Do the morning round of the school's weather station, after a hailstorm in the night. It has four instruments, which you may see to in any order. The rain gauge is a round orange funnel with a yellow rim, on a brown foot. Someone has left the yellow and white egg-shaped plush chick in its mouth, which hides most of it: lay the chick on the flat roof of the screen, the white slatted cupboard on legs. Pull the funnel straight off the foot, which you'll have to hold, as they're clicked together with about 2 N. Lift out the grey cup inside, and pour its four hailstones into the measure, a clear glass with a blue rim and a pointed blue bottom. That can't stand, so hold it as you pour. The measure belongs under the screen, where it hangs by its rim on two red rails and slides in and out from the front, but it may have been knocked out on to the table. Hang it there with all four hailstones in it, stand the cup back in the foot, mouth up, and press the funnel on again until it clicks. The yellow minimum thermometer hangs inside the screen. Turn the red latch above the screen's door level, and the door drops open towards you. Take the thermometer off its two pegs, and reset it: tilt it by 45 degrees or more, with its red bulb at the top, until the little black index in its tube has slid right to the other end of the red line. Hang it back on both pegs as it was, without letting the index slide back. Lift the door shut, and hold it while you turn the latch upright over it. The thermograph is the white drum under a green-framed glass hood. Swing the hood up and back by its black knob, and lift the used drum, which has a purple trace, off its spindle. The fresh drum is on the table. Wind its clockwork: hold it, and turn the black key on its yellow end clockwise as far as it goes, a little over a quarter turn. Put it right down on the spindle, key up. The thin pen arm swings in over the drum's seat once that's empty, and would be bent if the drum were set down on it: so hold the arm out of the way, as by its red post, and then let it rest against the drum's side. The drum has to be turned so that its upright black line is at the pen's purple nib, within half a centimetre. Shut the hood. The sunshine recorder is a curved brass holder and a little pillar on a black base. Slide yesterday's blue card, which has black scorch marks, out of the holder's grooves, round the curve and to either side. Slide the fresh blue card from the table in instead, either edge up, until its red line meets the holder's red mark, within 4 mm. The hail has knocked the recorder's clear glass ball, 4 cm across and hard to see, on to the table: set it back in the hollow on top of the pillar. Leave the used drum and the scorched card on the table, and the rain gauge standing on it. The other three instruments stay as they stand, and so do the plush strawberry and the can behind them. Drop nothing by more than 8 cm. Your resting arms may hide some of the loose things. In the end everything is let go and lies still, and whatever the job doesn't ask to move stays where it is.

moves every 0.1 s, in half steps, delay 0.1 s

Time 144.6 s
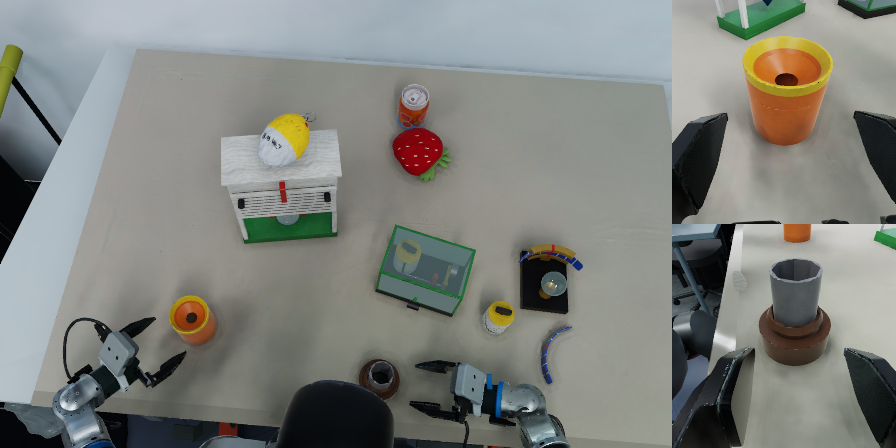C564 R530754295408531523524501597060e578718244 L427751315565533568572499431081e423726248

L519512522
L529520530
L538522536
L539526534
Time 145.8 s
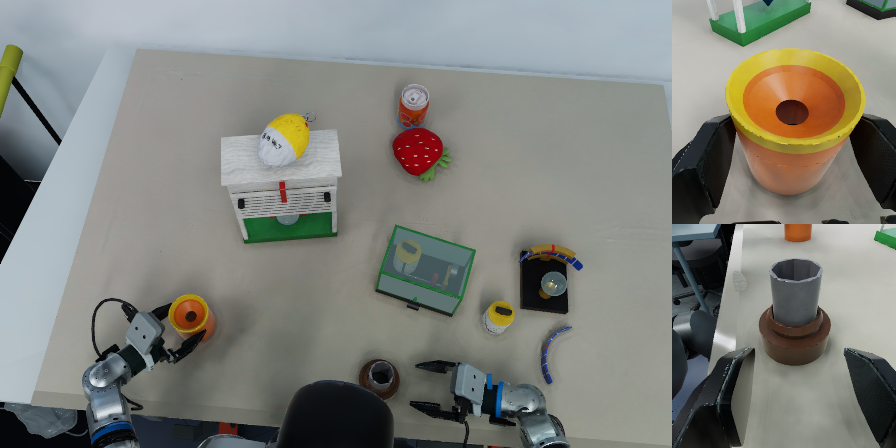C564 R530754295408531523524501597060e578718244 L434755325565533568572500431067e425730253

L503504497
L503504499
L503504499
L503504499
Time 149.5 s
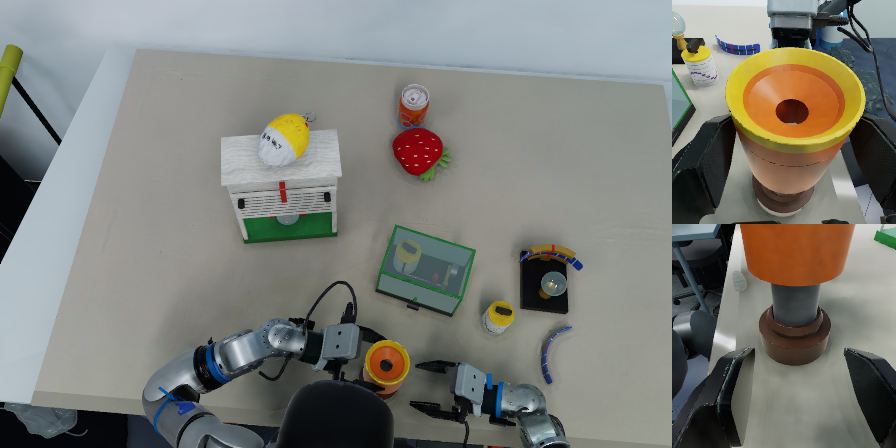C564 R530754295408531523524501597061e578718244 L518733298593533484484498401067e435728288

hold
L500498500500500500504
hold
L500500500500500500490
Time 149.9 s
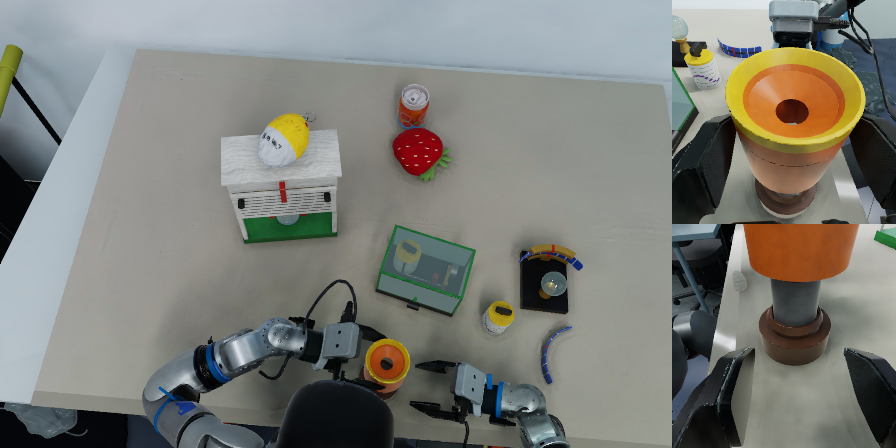C564 R530754295408531523524501597061e578718244 L518733298593533485484499401067e435728288

hold
hold
L499502497500500500504
L497502497
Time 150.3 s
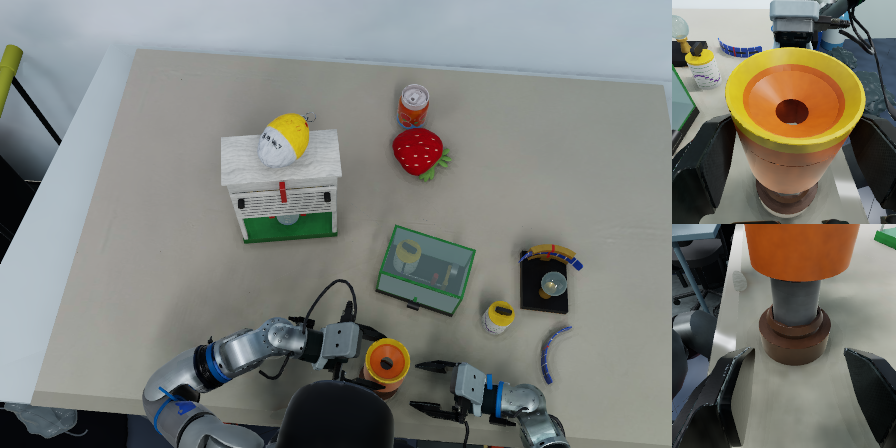C564 R530754295408531523524501597061e578718244 L518733298593533485484499401067e435728288

L497516497500500500490
L494528498
L496546500
L497556501501500503504
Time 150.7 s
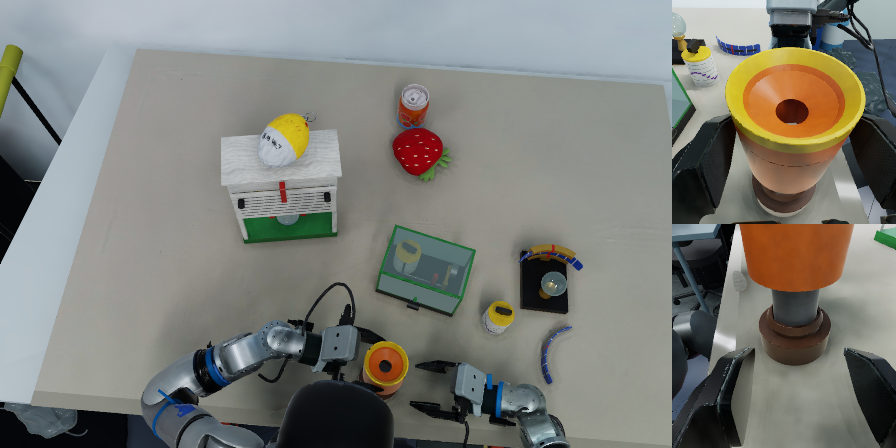C564 R530754295408531523524501597061e578718244 L517735298593532485484499401067e435729286

L499550502
L500538500502500501490
L501522498
L499510497
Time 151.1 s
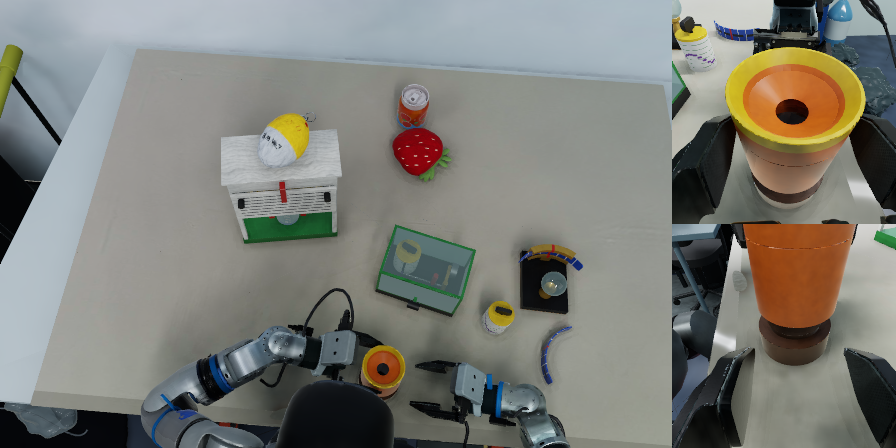C564 R530754295408531523524501597061e578718244 L517743298593533486485500401067e435732283

L499504497497502501504
L499504497
L498504499499500502490
hold
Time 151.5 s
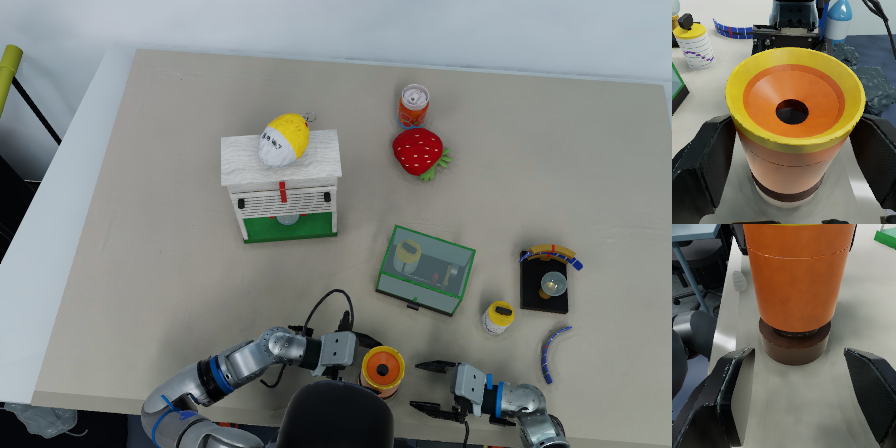C564 R530754295408531523524501597061e578718244 L517743298593533485485499401067e435732283

hold
L501502498500500500504
hold
L501506498500500500490
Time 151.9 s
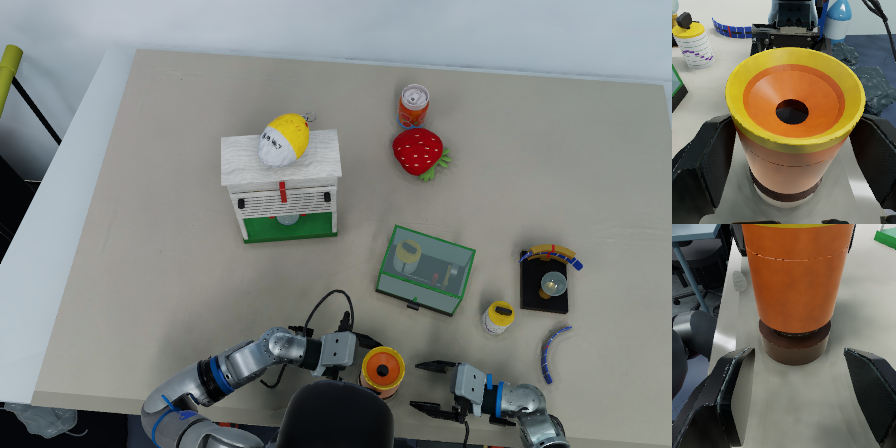C564 R530754295408531523524501597061e578718244 L517744298593533485484499401067e435732283

L501508498
L500514500
L500518500500500500504
L500520500
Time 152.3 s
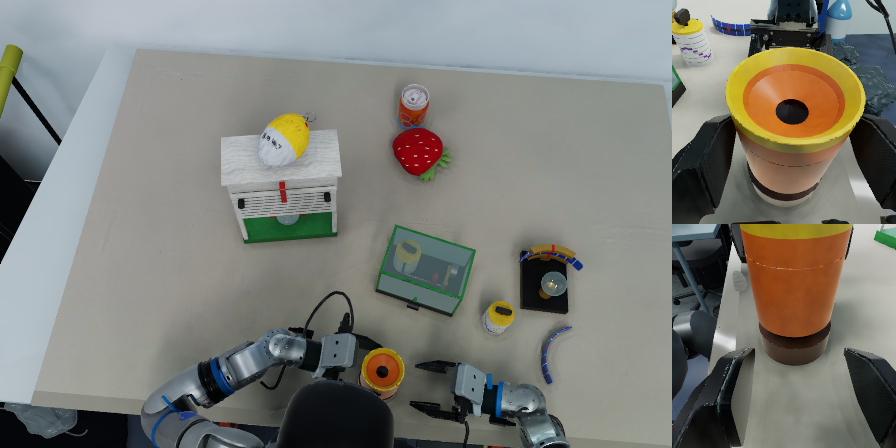C564 R530754295408531523524501597061e578718244 L517745298593533485485499401067e435732282

L500520500500500500490
L500518500
L500518500
L500510500497500501504
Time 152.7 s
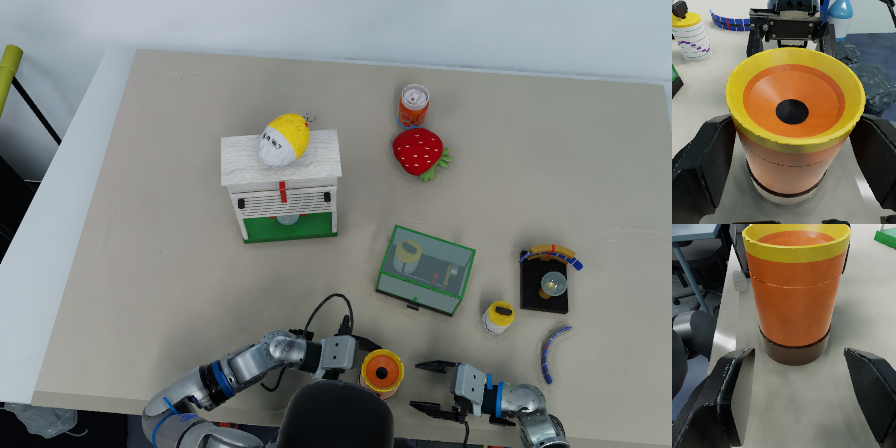C564 R530754295408531523524501597061e578718244 L517748298593533485485500401067e435733281

L501506498
L500506500497500501490
L500506500
L500506500
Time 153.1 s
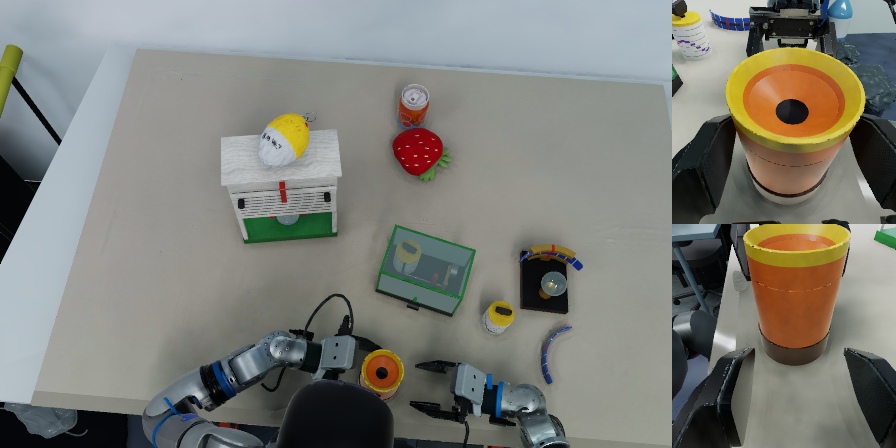C564 R530754295408531523524501597061e578718244 L517748298593533485484500401067e435733281

L500506500497500501504
L498506499
L498504499499500502490
L498504499
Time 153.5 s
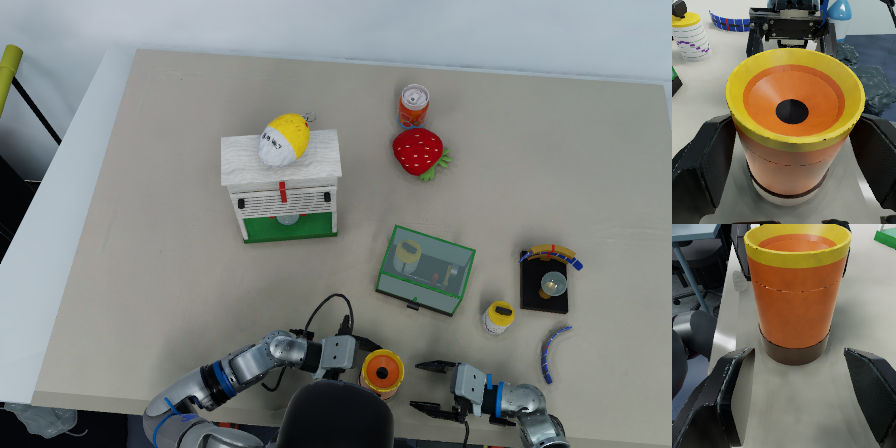C564 R530754295408531523524501597061e578718244 L517748298594532485484500401067e435734281

L498504499
L498504499499500502504
L498504499
L498504499499500502490
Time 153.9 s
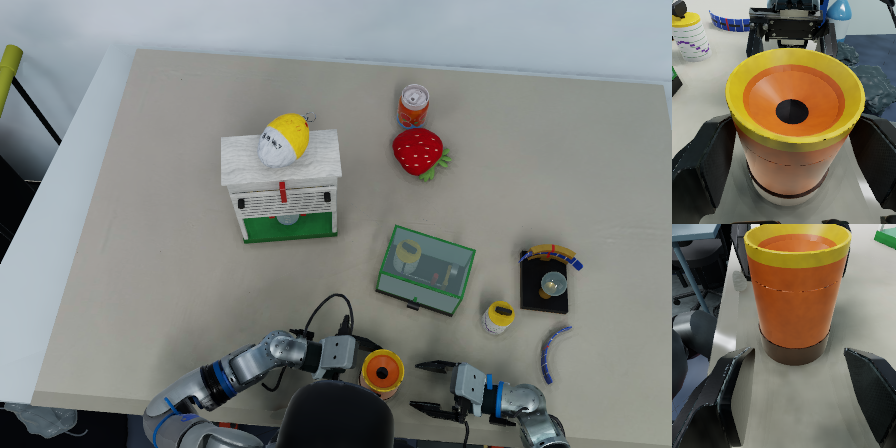C564 R530754295408531523524501597061e578718244 L517748298594532485484500401067e435734281

hold
R500490500 L500502500500500500515
R500478500 L498502499500500500516
R499452502 L500496500501500498512
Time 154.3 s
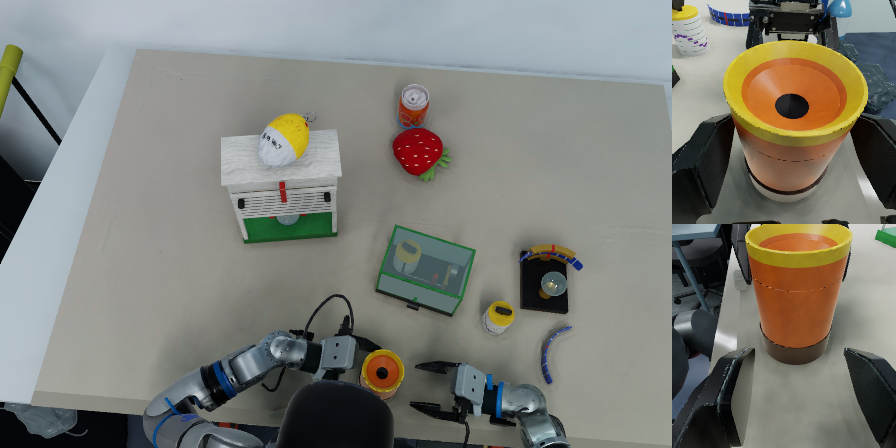C564 R530754294408532522523501597061e578717244 L517750298593534485484498401075e435734281

R499432504 L504488501
R494412521505508504460 L488480504
R488400538506516507460 L474474507
R478392571508532512460 L452462510
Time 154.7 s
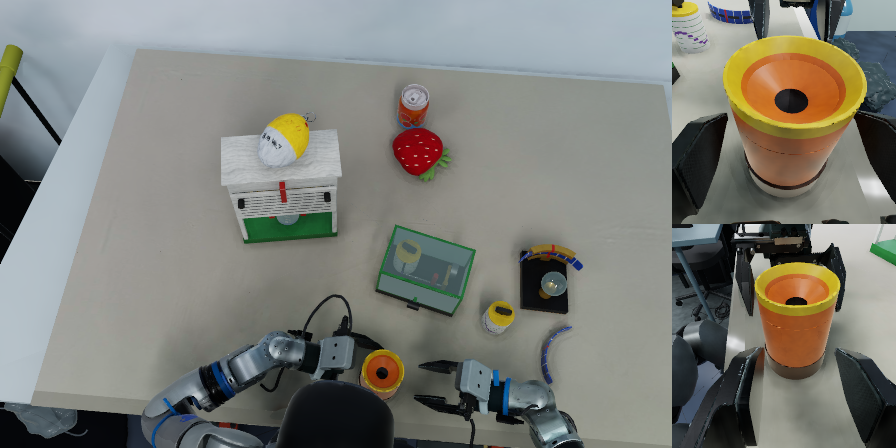C564 R531743295409533524525501597039e581708244 L515749298593534485485499401081e434733280

R472392592510546514470 L441456510500498496500
R469412612511556517483 L442448529502480494500
R468434618508560518500 L452444548505462493500
R475472595503550514500 L461440571505444491460
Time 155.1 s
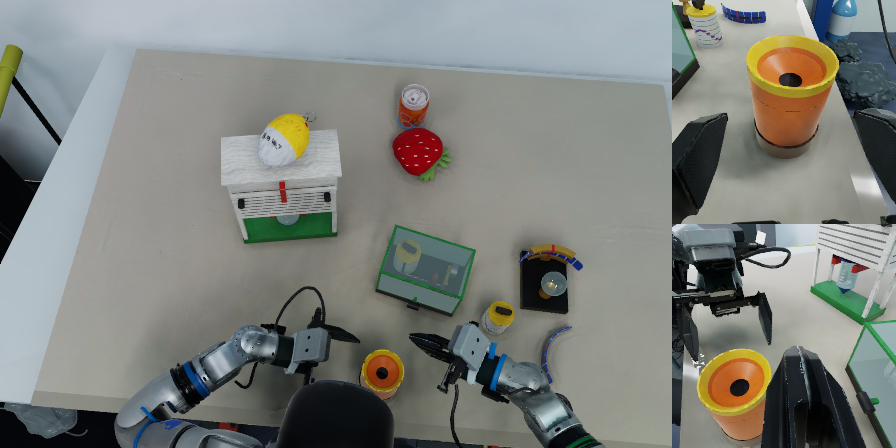C564 R526726312416523550550497586000e582702248 L505743301594534491491498400081e427726277

R484508565495536509500 L463442580505432491460
R495518530495520502500 L463442587507426492461
R499510515498508499500 L461444586507426494480
R503504503 L459446587506426496492
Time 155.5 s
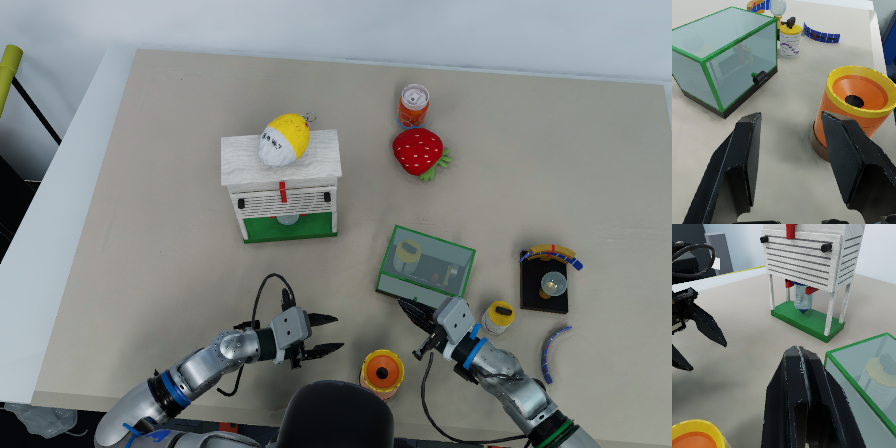C564 R523724322426518565567501575000e581711253 L499735314591530529531501405035e422722273

L456450584504426495500
R501496503 L455452581503426497500
R500496504 L455454581503426497500
R501498503 L453458579501426496500
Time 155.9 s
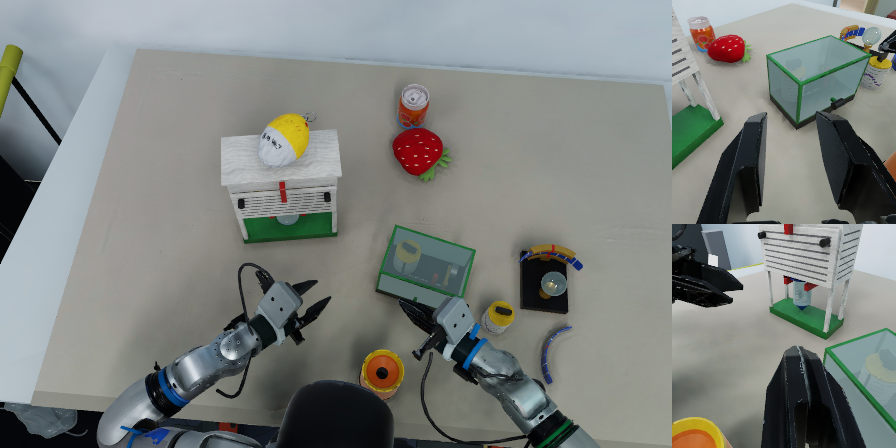C564 R523725322427519565567501574000e581711253 L492725329570526567569503427031e424722276

R501498503 L452466576500426496500
L452472576497424497500
L449472579496424499500
L450476577496424499500
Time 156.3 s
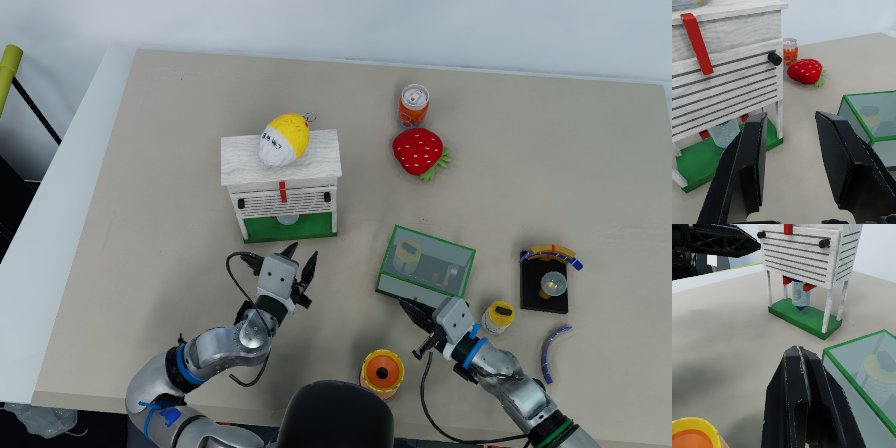C564 R523725323427519566567500574000e581711253 L485715343536521591593502463031e432723288

L448476577496424499500
L458484561496440499500
L463488546497454501500
L476494525499474502500
